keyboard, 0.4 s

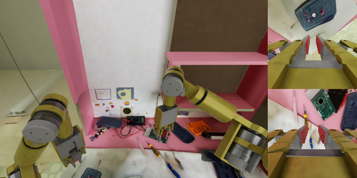R 141 543 414, -1 100 1, 89 0 45, 30. L -247 558 300, -11 99 10, -70 -1 -71, 17. Base. Camera 653, 0 53 85, 100 0 0

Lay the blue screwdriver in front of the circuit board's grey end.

R> d8 f9 s21 q1 z2
